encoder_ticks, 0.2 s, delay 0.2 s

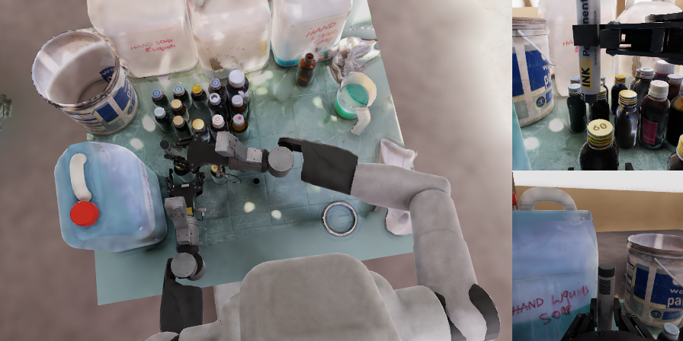R joints 47 21 -82 -83 50 -14 10, 410 217 212, 26 97 0, 97 -26 0, 19. L joints 33 10 7 -105 -6 -6 6, 398 215 52, 97 -4 -24, -4 -100 0, 64. Camera 121 63 1099, 23 -4 -97, -16 -99 0
2578,2286,1115,1105,2619,1892,2167,19,2421,2158,2127,858,1978,1983,2114,64

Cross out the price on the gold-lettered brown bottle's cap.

2578,2286,1115,1106,2619,1891,2168,0,2395,2157,2130,878,1976,1991,2111,64
